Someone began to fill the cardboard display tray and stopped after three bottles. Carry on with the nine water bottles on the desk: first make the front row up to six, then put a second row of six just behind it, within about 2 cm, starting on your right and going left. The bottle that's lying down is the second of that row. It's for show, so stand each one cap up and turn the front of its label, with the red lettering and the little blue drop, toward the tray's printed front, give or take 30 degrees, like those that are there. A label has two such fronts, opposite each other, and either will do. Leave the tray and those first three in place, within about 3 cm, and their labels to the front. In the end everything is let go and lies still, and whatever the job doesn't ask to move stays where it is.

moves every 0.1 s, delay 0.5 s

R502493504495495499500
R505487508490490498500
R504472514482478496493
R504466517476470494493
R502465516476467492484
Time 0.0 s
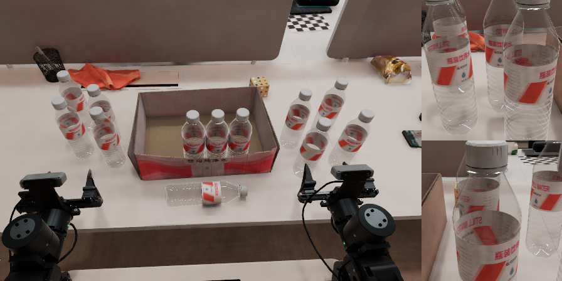C551 R570642344494503600600501506088 L419643337491508599600501509088

R500472512477468491487
R500480507480474491485
R500485503484479492490
R498491499490485495491
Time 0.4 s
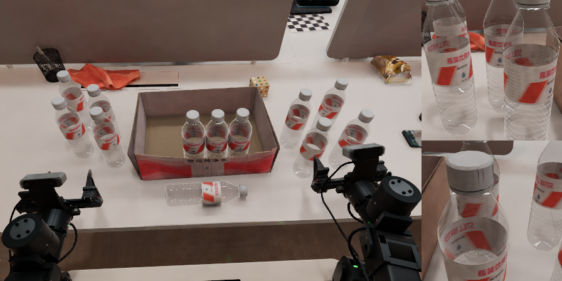C551 R575635349482523595598500519083 L419643337491508599600501509088

R497494497494490497495
R495498496498496500500
R495502495501500502500
R495502496502501502500
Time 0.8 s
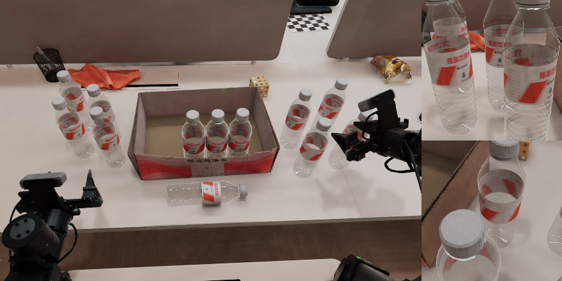C551 R579622357455554571585500553061 L419643337491508599600501509088

R497498499
R498497500
R497498499
R497498499
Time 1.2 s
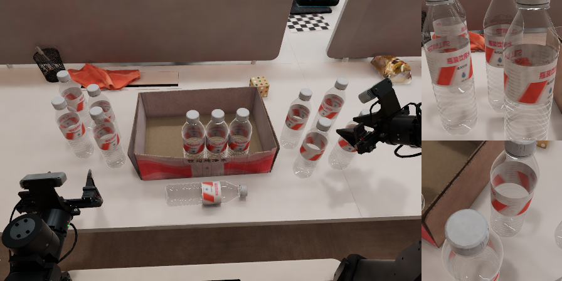C551 R578622357452559565581500559057 L419643337491508599600501509088

R497498499
R497498499
R497498499
R497498499
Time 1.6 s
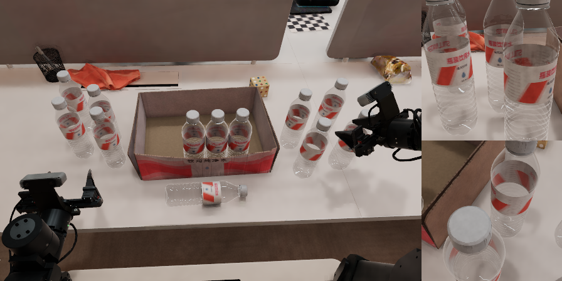C551 R578622356453558567581499558057 L419643337491508599600501509088

R497498499
R498499499
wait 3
R494507506
R489513513
R489515520500501500494
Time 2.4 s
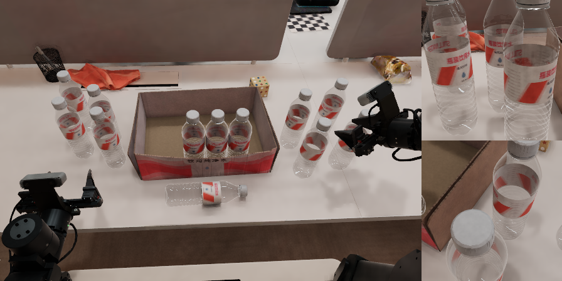C551 R578622356452557567581499558057 L419643337491508599600501509088

R489515525500502499494
R492512522500502499490
R495507518501502499493
R499503511501502499460
R502502506500502498460
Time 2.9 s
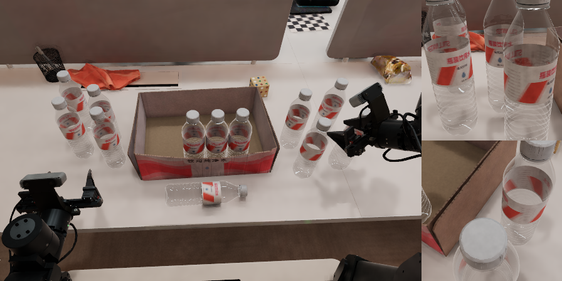C551 R573626359450556565580501560054 L419643337491508599600501509088

R503501503500501498468
R503501502500501498468
R503501502500501499468
R500493503503500500490
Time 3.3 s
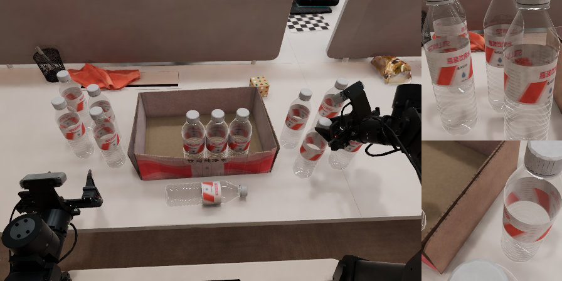C551 R569629365450556566580502560033 L419643337491508599600501509088

R497484505506498500490
R496464505508497501490
R494444505509496502490
R495444505510496501490
R495457503508497501490
R495479501505497502490
R496490502505497501490
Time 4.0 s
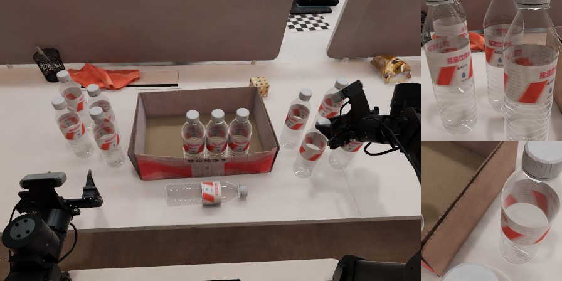C551 R569628365450557565580502559033 L419643337491508599600501509088

R496489504507497501490
R497486505507497501490
R497483506508497500490
R497482506508497500490
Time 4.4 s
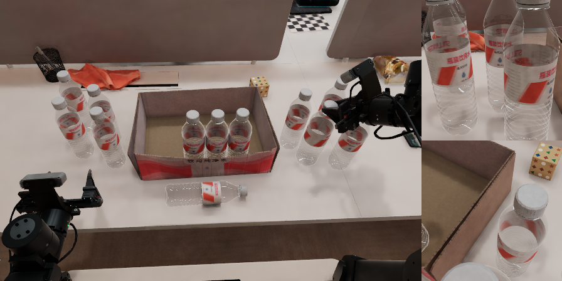C551 R569616366450555567580501560033 L419643337491508599600501509088

R497482505509497500490
R497482505508497500490
R497482505508497500490
R497482505508497500490
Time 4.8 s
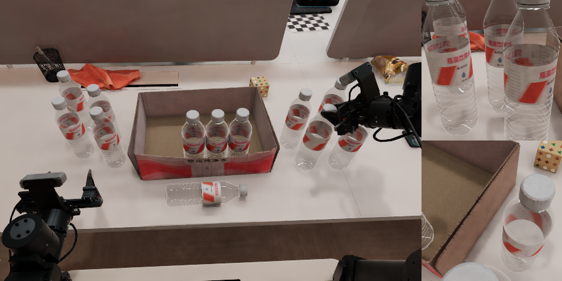C551 R569618365449556565580503560033 L419643337491508599600501509088

R495472509508501499490
R493462513508504499490
R489445519508509498490
R486434522506513498490
R481431523505517499490
R478434523504519501490
R471448525505520503490
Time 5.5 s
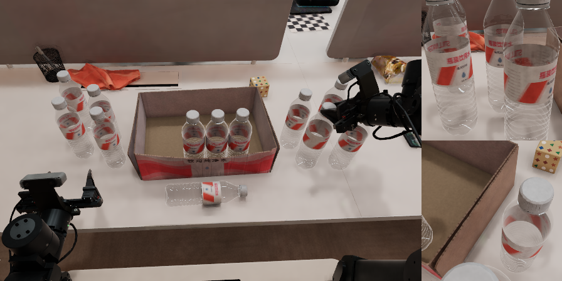C551 R568614367452556567582501558033 L419643337491508599600501509088

R466459527507521504490
R459470532511524505490
R455474538514526506490
R461480537516526507490
